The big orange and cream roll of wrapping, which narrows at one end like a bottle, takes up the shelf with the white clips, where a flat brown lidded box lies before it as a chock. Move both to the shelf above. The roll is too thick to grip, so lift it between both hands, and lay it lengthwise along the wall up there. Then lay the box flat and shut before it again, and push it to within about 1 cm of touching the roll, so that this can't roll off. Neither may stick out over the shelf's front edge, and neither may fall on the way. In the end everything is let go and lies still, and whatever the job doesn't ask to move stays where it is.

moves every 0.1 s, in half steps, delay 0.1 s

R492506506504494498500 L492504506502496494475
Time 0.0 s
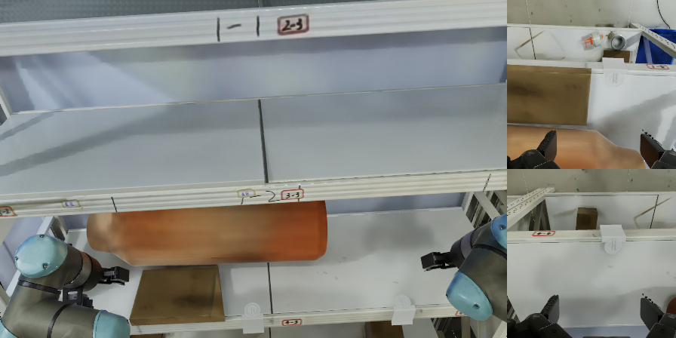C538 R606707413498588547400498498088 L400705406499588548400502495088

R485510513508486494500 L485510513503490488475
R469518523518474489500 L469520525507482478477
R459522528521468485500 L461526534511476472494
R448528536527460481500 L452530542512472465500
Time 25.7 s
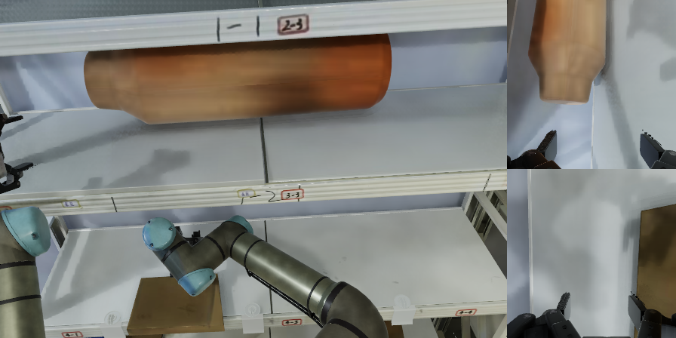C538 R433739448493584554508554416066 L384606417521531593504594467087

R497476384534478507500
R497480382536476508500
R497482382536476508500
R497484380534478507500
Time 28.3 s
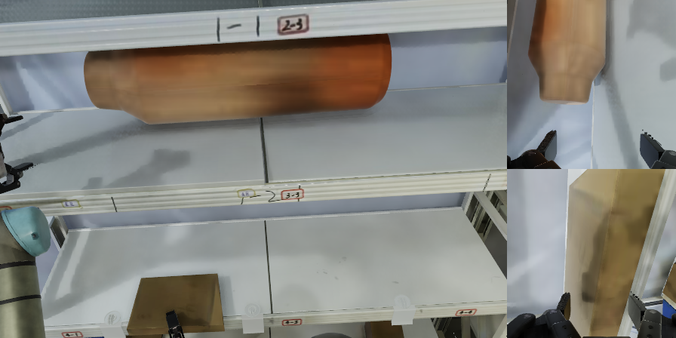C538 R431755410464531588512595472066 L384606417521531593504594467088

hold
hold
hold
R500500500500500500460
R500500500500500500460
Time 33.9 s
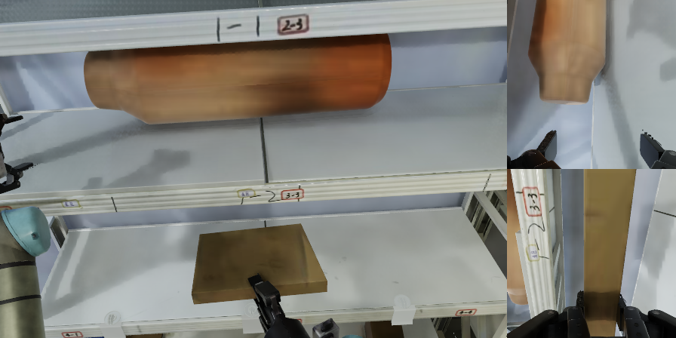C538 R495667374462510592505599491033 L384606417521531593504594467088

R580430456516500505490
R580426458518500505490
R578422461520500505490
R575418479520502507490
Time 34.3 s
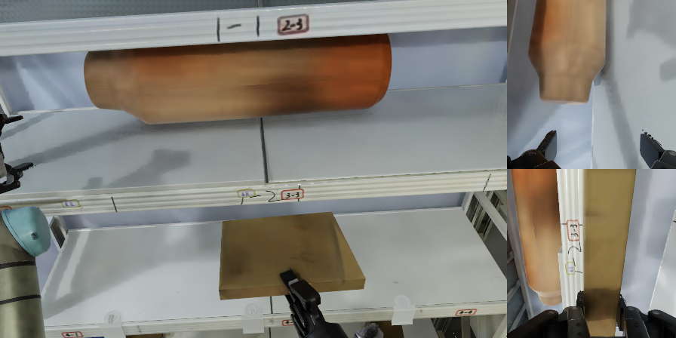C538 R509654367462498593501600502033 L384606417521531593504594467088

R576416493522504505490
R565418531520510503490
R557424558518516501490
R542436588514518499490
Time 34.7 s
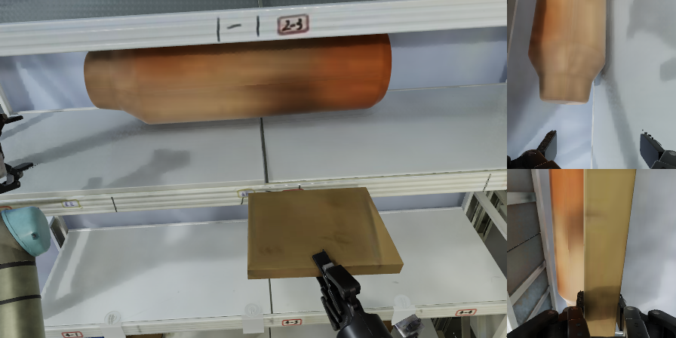C538 R522639370467486593499599515033 L384606417521531593504594467088

R532448599510518498490
R525460609504516496490
R519468611500514498490
R521478615494506496490
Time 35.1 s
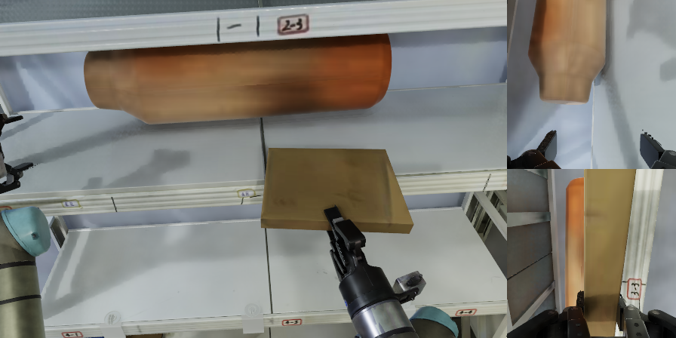C538 R527630388477482596502598519033 L384606417521531593504594467088

R521482617490502498490
R528492599482492499490
R530500581480484499490
R528514553480480499490
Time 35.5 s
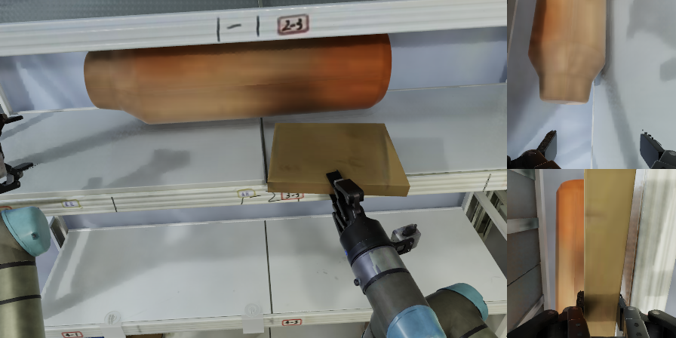C538 R532628406473491596502599510033 L384606417521531593504594467088

R524516537482482499490
R515520521486486501490
R515520517490490500490
R507520512494494500490
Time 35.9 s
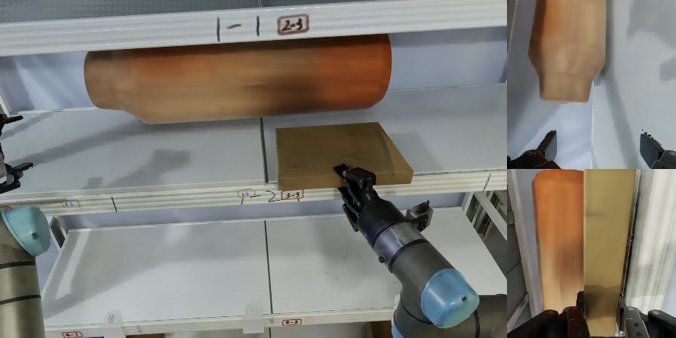C538 R535631411464499593502600501033 L384606417521531593504594467088

R506522510494496500490
R502516508
R502514508
R500508504
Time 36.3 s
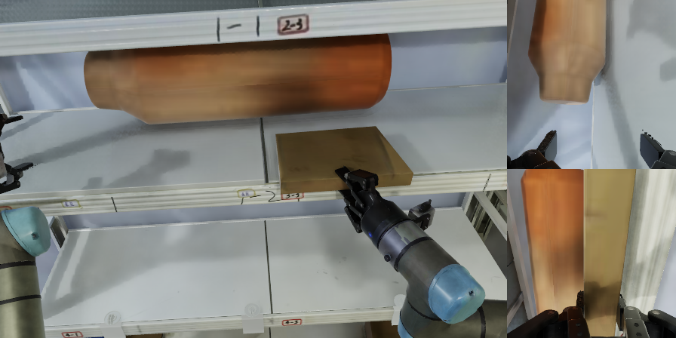C538 R536633412462501593502600499033 L384606417521531593504594467088

R500508504
R500504504
R500504504
R500504504
R500504502
R500504502
hold
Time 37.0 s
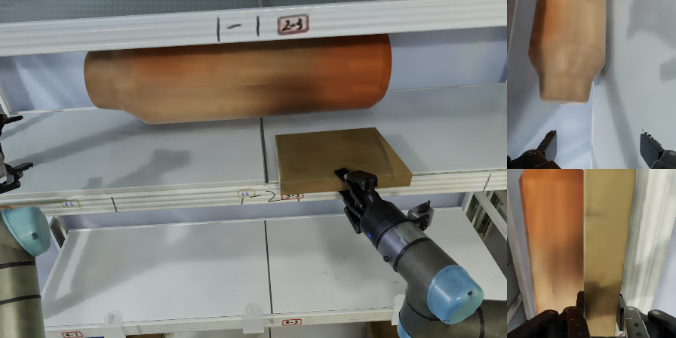C538 R536634413462502593502600499033 L384606417521531593504594467088

hold
hold
R500500500500500500533
R500500500500500500533
R500500498498500500533
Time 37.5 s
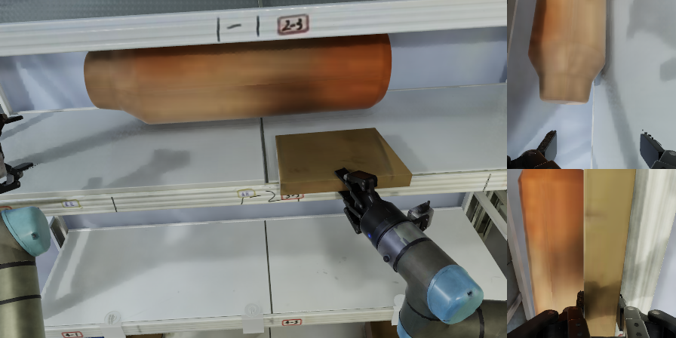C538 R536634413462502593502600499039 L384606417521531593504594467088

R502500498498502498526
R501498488490508498513
R503494478486514497500
R505484468476522495500
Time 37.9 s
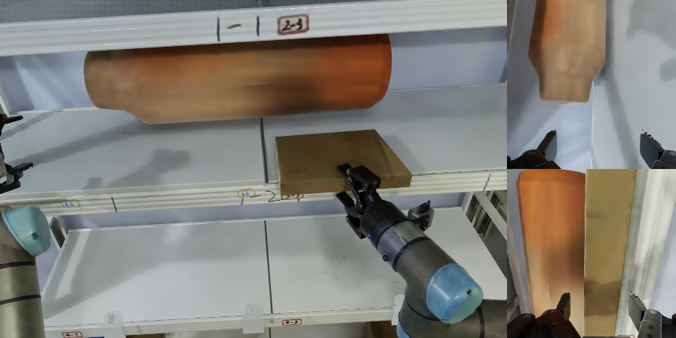C538 R536634411466507594503600493066 L384606417521531593504594467088

R509478466470526493500
R509466478466528493500
R510464492466528493500
R507470514470526493500
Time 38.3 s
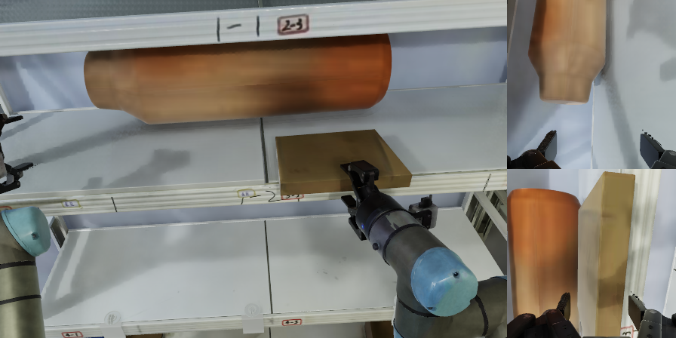C538 R538629407483526595504596474066 L384606417521531593504594467088

R503482522474524493500
R501496530484514497500
R499498528494506498500
R499502534
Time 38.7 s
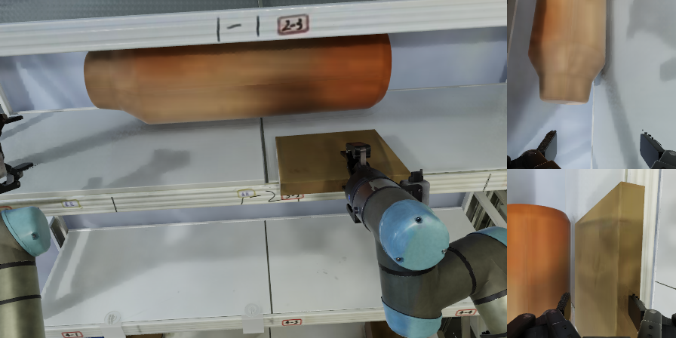C538 R538627411494538592503593462066 L384606417521531593504594467088

R498500538
R500500544
R500500542
R500500544
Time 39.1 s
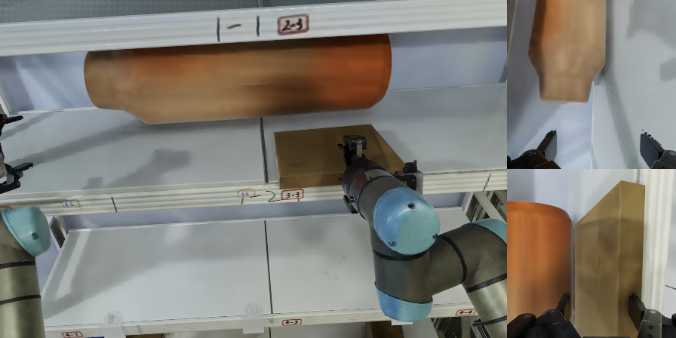C538 R538627419494537593503593463066 L384606417521531593504594467088

R498500542
R498500544
R500500542
R500500542
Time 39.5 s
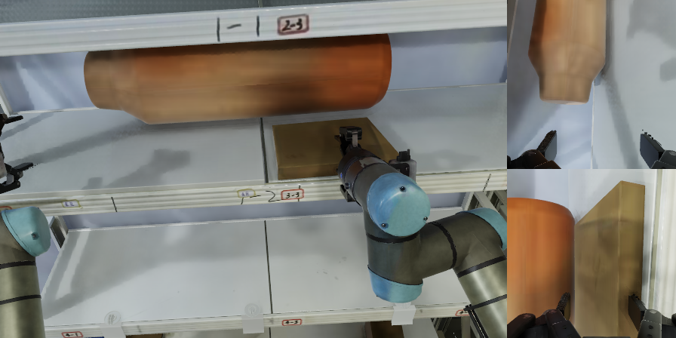C538 R537627426494537593503593463066 L384606417521531593504594467088

R500500542
R500498538
R501500532
R501500522
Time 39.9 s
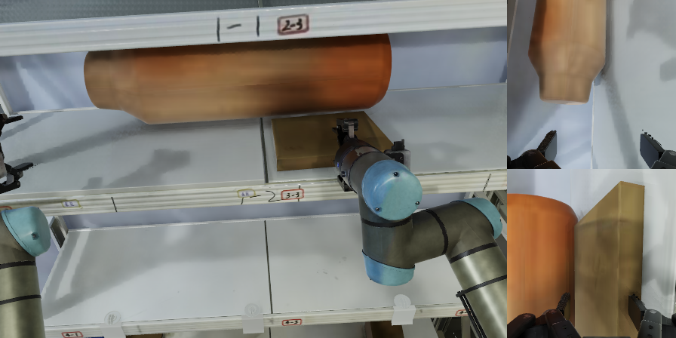C538 R537627433494537593503593463066 L384606417521531593504594467088

R499500518
R501498512
R500500510
R502500506
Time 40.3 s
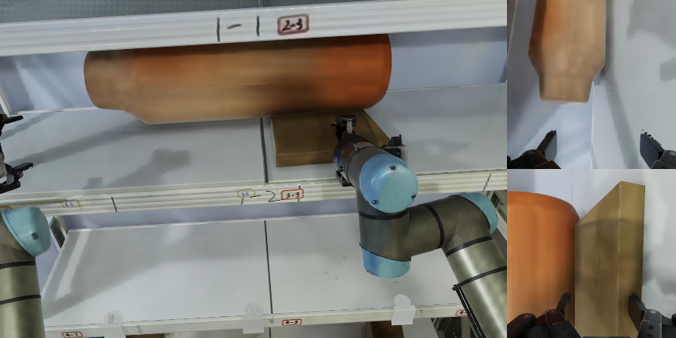C538 R537627436494537593503593463066 L384606417521531593504594467088

hold
hold
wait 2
R501498488
R501498476
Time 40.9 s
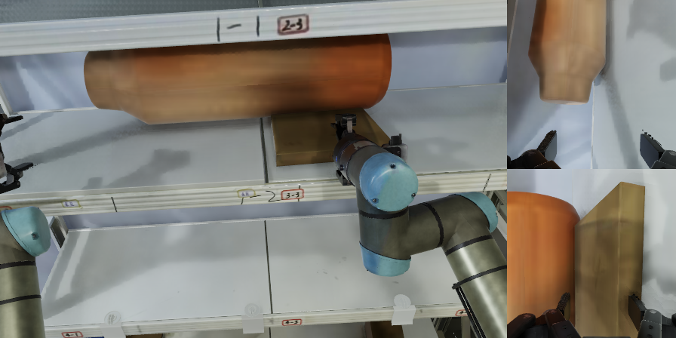C538 R537627436494538592503593463066 L384606417521531593504594467088

R508492446
R513490427
R520486415
R522486417
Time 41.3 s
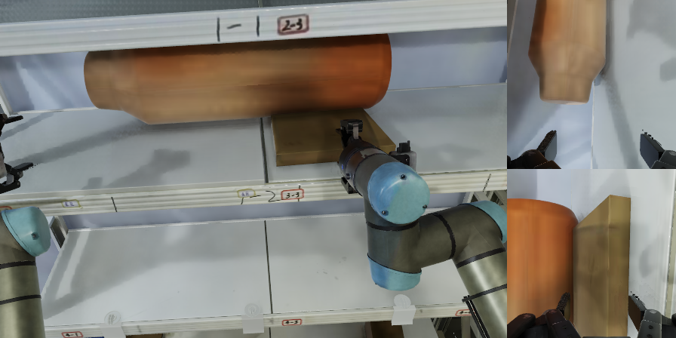C538 R540625425494538592503593463066 L384606417521531593504594467088

R526486419
R529486421
R527488437
R522490451
